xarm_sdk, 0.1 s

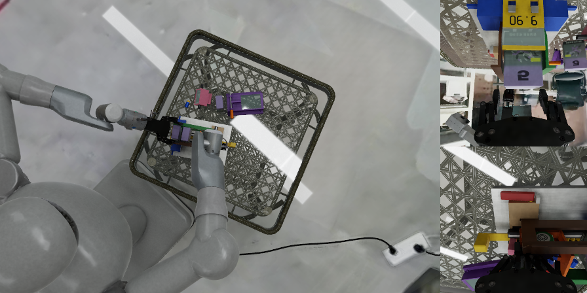R 504 -72 92, 9 5 -99, -56 83 0, 5. L 435 51 147, 43 -64 -64, 83 56 -1, 58. Camera 414 -191 1491, 7 7 -99, 71 -70 0
right.set_servo_cartesian([503.6, -72.4, 92.3, -179.7, 5.9, -145.9])
right.set_gripper_position(58)
left.set_servo_cartesian([434.6, 51.4, 147.4, -178.9, 50.4, 125.2])
left.set_gripper_position(710)

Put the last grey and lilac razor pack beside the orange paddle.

right.set_servo_cartesian([503.6, -72.4, 92.3, -179.7, 5.9, -145.8])
right.set_gripper_position(1)
left.set_servo_cartesian([465.4, 61.1, 174.2, -179.2, 49.3, 127.5])
left.set_gripper_position(768)
